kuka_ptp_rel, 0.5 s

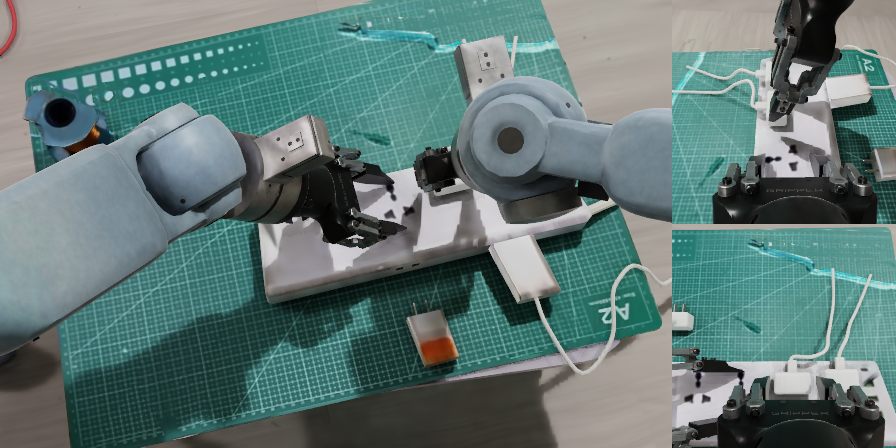R joints -5 52 -57 94 121 -24 63, 474 -127 70, 27 1 -96, 3 -100 0, 51. L joints -6 -64 77 -71 -47 10 27, 457 -61 48, 2 -63 -78, -100 -3 0, 50. Camera 137 65 1088, 29 -6 -96, -20 -98 0

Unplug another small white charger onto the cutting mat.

R: PTP_REL {A1 0.83, A2 0.62, A3 -2.66, A4 -1.50, A5 -0.20, A6 1.41, A7 -1.97}
R: GRIP(51.0)
L: GRIP(50.1)
